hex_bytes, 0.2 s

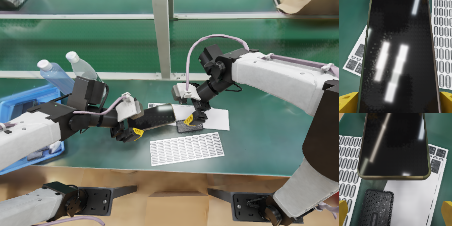R 38 484 232, -66 72 -21, -27 3 96, 93. L -121 486 188, 66 73 18, 28 -2 -96, 77. Camera 579, -2 91 41, 100 2 0

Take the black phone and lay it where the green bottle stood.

8027FA8008008008000007FD80B8087F28037FEA0A
